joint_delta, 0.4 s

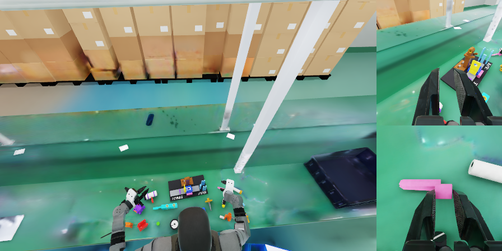R joints -21 -33 -5 2 75 62 -49, 301 -255 25, 48 -17 -86, -34 -94 0, 20. L joints 16 73 27 -2 -64 9 -52, 283 254 234, 74 -63 -23, -65 -76 0, 17. Camera -47 25 1129, 66 -4 -75, -7 -100 -1

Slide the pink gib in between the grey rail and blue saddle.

R501489516502515484496480 L500500500500500500500499
